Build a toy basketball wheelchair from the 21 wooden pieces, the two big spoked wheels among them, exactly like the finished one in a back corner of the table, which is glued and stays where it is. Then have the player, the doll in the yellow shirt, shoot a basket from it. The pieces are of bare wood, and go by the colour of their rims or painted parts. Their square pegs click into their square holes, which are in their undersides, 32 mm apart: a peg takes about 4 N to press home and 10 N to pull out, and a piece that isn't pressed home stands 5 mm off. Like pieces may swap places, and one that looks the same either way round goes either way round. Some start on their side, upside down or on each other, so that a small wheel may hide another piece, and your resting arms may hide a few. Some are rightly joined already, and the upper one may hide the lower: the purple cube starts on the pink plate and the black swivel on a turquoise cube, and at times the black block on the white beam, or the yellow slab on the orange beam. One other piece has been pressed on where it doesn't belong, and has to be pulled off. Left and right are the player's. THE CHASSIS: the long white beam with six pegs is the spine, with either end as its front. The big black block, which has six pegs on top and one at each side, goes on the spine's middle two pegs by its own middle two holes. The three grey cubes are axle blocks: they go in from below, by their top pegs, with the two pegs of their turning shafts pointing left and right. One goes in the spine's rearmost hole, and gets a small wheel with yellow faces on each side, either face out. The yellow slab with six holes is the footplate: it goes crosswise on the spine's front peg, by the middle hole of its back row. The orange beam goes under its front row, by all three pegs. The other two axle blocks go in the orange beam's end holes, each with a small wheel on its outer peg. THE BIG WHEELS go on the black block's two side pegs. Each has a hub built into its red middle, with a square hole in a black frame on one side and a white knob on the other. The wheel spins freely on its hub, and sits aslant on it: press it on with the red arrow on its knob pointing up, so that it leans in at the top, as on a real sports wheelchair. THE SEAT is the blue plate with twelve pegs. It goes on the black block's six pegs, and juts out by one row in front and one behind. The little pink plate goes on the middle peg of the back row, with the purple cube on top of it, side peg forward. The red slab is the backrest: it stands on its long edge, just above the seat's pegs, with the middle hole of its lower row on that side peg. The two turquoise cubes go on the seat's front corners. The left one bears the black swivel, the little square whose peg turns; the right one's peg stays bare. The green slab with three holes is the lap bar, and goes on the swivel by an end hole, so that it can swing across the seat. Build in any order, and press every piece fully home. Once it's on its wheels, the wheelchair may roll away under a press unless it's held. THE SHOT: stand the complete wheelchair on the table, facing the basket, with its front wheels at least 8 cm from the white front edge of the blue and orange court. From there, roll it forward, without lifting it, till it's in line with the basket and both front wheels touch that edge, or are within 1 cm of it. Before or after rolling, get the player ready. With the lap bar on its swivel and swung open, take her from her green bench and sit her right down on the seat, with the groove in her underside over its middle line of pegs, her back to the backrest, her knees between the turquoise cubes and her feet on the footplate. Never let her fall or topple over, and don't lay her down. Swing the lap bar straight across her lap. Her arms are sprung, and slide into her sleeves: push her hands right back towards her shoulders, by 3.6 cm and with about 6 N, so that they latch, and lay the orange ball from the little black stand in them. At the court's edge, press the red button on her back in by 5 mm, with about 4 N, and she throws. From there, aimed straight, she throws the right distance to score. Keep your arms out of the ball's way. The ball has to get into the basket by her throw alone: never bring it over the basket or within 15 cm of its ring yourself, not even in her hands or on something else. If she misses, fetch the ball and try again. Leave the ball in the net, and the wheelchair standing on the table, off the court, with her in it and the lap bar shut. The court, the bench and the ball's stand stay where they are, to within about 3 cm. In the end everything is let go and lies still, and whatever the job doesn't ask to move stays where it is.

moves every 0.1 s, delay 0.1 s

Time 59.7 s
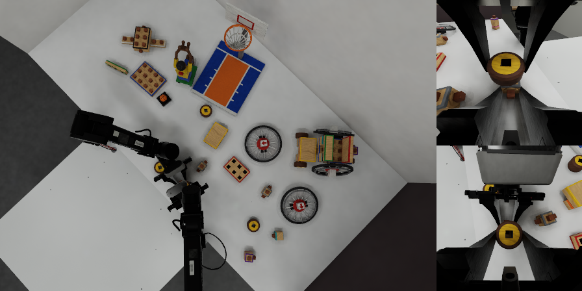C584 R468798240475587543586499552051 L465809241545549425414499448031

R500487503 L493515504504497507490
R499487506503500501490 L495512503503497506490
R499489506503500501490 L496510503503498505490
R499490506503500501490 L498508502503498504490
